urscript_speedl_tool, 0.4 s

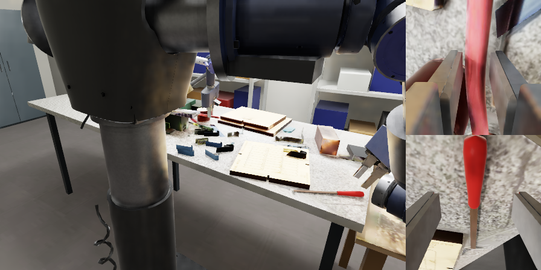R 506 435 666, -41 91 8, -12 3 -99, 46. L 44 441 1331, 2 97 23, -42 22 -88, 18. Camera 503, 0 39 92, 100 -1 0

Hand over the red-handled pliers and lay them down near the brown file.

speedl(in_tool([0.000, 0.000, 0.000, -0.01, 0.00, -0.01]), a=5) # right
rq_move(125) # right
speedl(in_tool([0.243, 0.147, -0.058, 0.02, 0.06, 0.20]), a=5) # left
rq_move(255) # left
